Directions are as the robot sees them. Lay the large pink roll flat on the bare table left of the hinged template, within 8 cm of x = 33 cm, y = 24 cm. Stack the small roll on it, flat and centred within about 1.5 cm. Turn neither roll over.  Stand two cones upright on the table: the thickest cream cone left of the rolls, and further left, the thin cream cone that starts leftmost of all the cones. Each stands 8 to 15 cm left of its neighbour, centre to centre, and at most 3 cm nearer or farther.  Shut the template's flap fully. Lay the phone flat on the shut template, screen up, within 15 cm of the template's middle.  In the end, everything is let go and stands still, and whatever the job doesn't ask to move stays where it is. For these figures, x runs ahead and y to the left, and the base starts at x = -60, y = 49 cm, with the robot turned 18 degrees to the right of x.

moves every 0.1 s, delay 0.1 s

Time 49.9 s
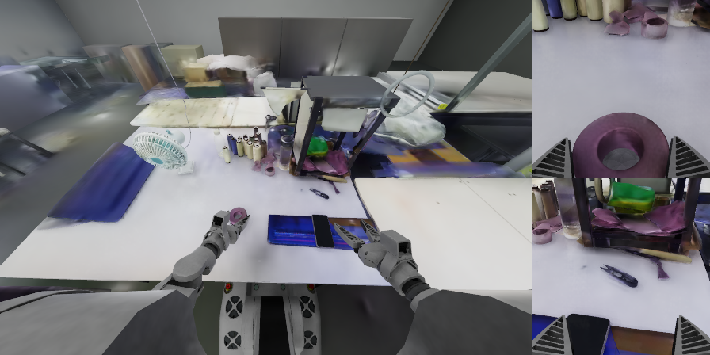C549 R581643314488549586599502513099e562564167 L468662332517558580598501478090e432586186 E500548

hold
hold
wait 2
L500504500e501501501
L500512500e501503503
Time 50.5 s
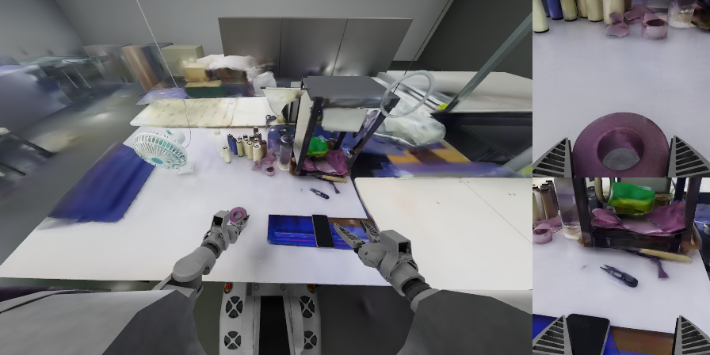C549 R581643314488549586599502513099e562564167 L467662332517558580598501478090e432586187 E500548

L500513501e501503503
L500506501e501502502
hold
hold
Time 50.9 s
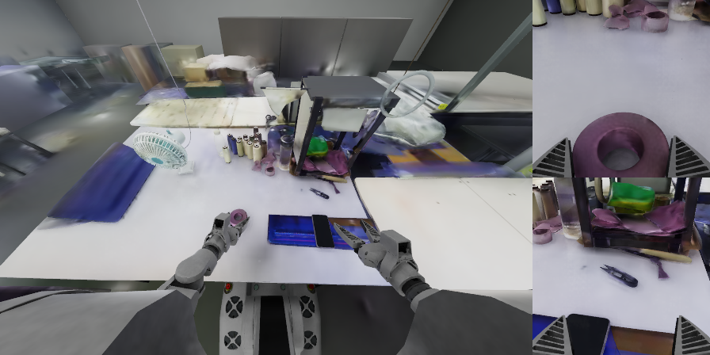C549 R581643314488549586599502513099e562564167 L467666332517558580598501478090e432586187 E500548

hold
hold
L500500501500500500516
L500500501500500500516
L500500500500500500515
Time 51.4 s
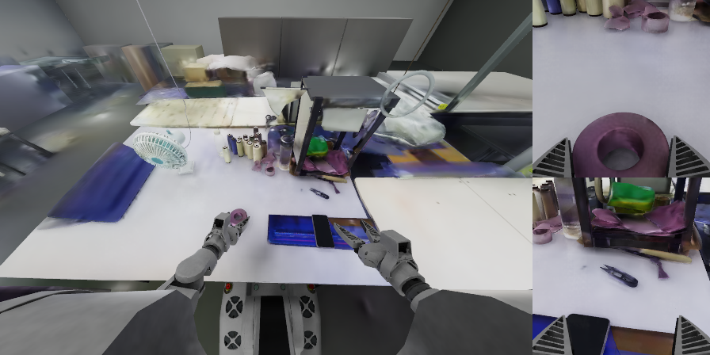C549 R581643314488549586599502513099e562564167 L467665333517558580598502478102e432587187 E500548

hold
hold
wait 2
L501482501
L503463503
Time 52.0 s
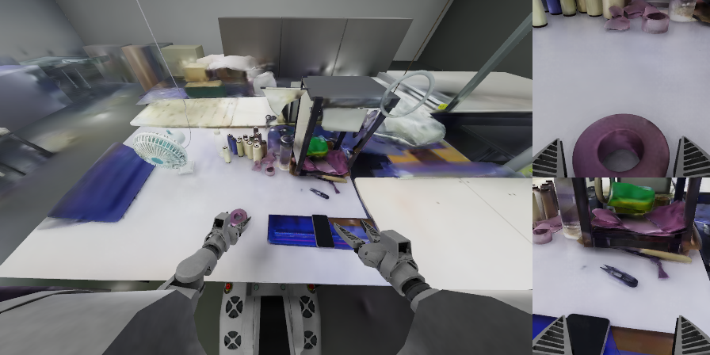C549 R581643314488549586599502513099e562564167 L467663333517558580598502478105e433588188 E500548

L510463516
L516471528
L517471536500499500500
L516470538
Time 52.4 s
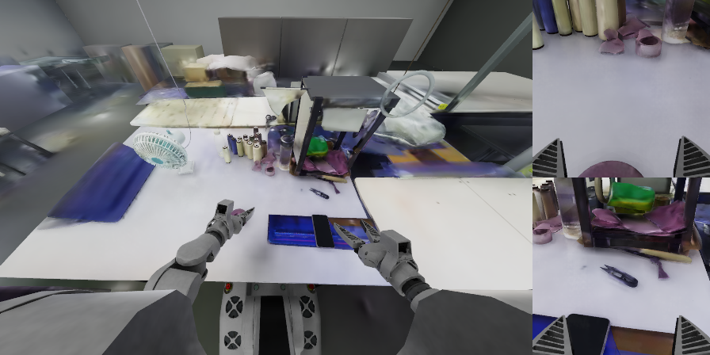C549 R581643314488549586599502513099e562564167 L474650341517559579598501478105e435593196 E500548

L516469539
L515469539501498500500
L508480524
L501491510
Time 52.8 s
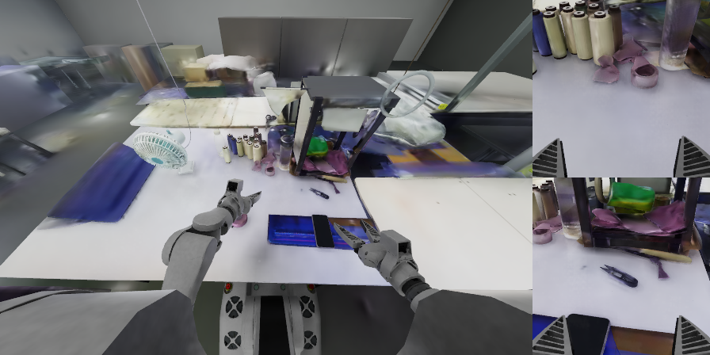C549 R581643314488549586599502513099e562564167 L480640354516558580598501479105e440602210 E500548

L498499501
hold
hold
hold
hold
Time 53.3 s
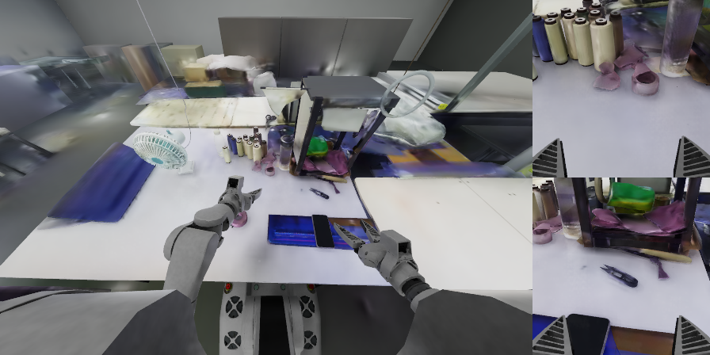C549 R581643314488549586599502513099e562564167 L480640355516558580598501480105e440603213 E500548

hold
L500502504e500501504
L502508513e504504511
L506516524500499500500e509507521
L510519537501498500500e513509532
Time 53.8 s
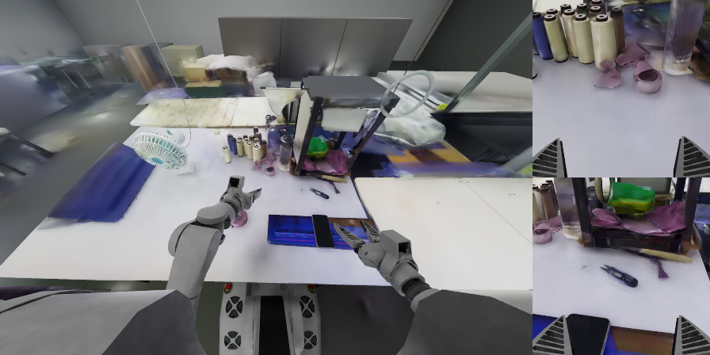C549 R581643314488549586599502513099e562564167 L480644359515559579598502480105e442604218 E500548

L516520546501498500500e517510541
L522519552e520509548
L527516555501499499500e521506551
L530512555e521502553
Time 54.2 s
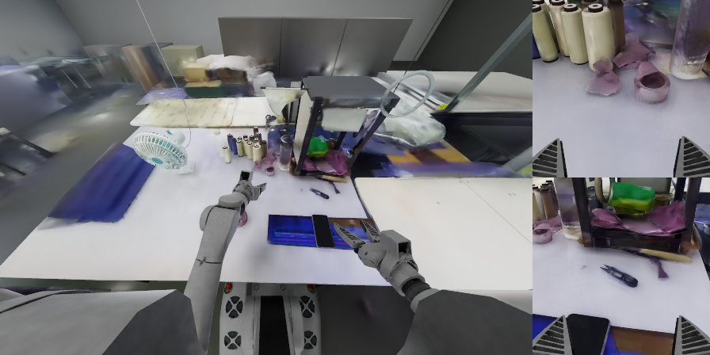C549 R581643314488549586599502513099e562564167 L487654378512559580599502483105e449607234 E500548

L534507552e520498551
L536503546e519495546
L534499539e516494539
L527497529501502499500e512494530
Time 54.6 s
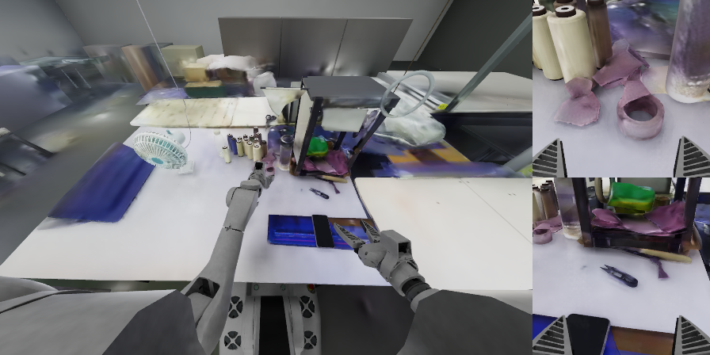C549 R581643314488549586599502513099e562564167 L499658396512559580599502483105e456606251 E500548

L518496518e507496518
L508497508e503498507
L503498503
L501498502
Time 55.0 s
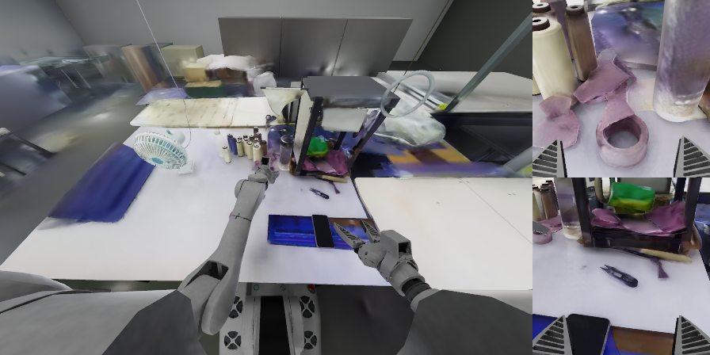C549 R581643314488549586599502513099e562564167 L503657400514559580598502482105e458605257 E500548

L501498502
hold
hold
hold
hold
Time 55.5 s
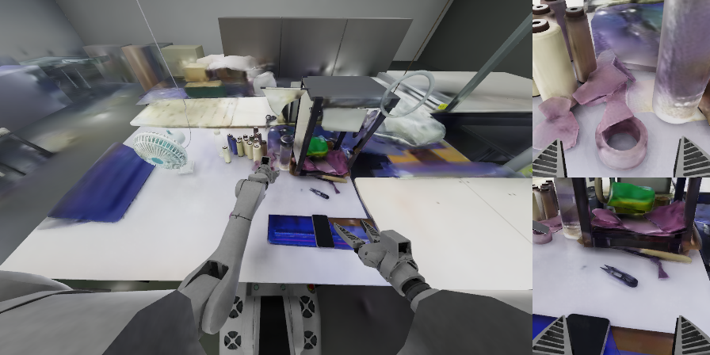C549 R581643314488549586599502513099e562564167 L504657400514558580598502482105e458605257 E500548

hold
L500503504e501499502
L501510512500498500500e504497510
L504517521500496500500e507494518
L506520524501495499500e508492523
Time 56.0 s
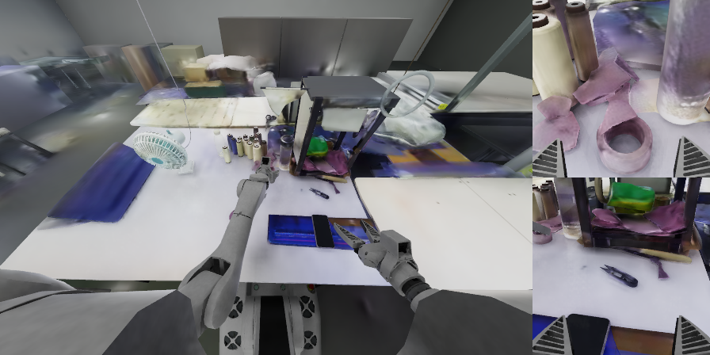C549 R581643314488549586599502513099e562564167 L503662405511559580599503485105e460604261 E500548

L508517521501496499500e507492522
L506511514e506493516
L503503507e503497508
L501499502
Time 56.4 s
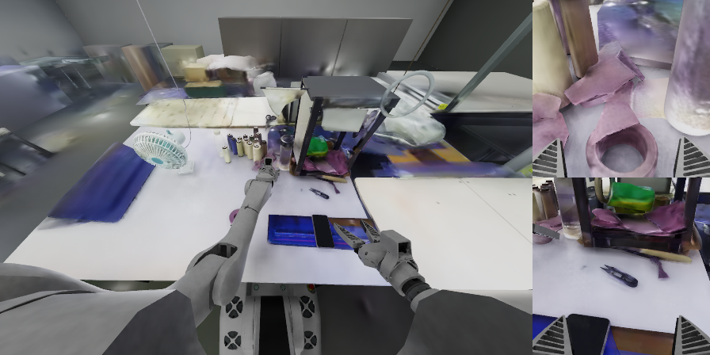C549 R581643314488549586599502513099e562564167 L505667410509558581599502488105e462601267 E500548

hold
hold
hold
L500500500500499500460
L500500500500499500460
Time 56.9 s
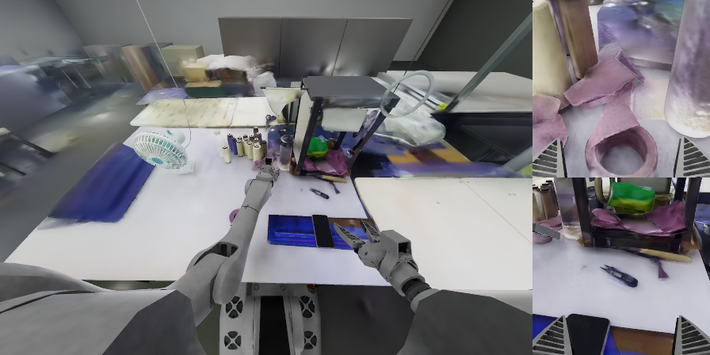C549 R581643314488549586599502513099e562564167 L506666410508558581599502488085e462601267 E500548

L500500500500500500460
L499500500500500500460
L499500500500500500460
L500500500499500500460
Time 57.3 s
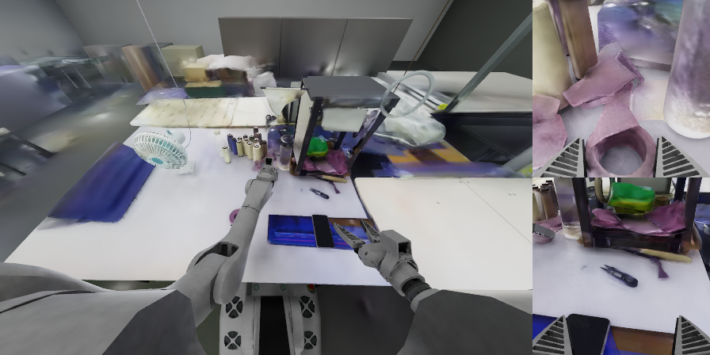C549 R581643314488549586599502513099e562564167 L506666410508558581599502489066e462601267 E500548

hold
hold
hold
hold
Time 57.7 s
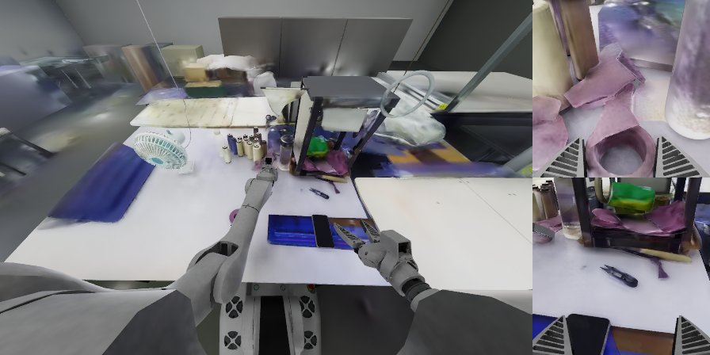C549 R581643314488549586599502513099e562564167 L505666411508558581599502489066e462602266 E500548

L499488494
L497476490
L491473478501501500490
L485475467502501500490e477513468
L480480462501501500490e471512466
